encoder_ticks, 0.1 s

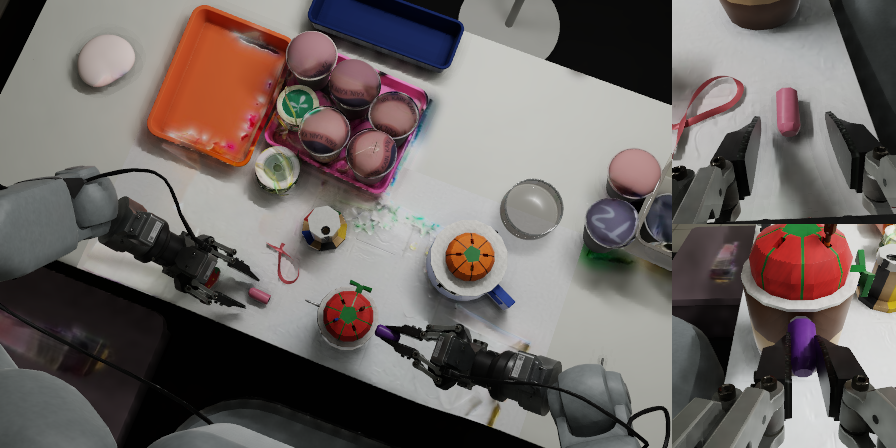R joints -68 62 3 75 -2 20 -58, 249 -1 90, 2 88 -48, 100 -2 0, 18. L joints 37 -40 55 -54 -24 -43 41, 238 226 19, -6 -77 -64, -100 6 1, 42. Camera 141 41 1317, 19 7 -98, 36 -93 0
1275,2759,2078,2902,2021,2271,1387,18,2470,1594,2674,1439,1775,1562,2514,42

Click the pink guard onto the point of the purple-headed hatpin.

1275,2759,2078,2902,2021,2271,1387,0,2498,1583,2619,1445,1801,1572,2529,41
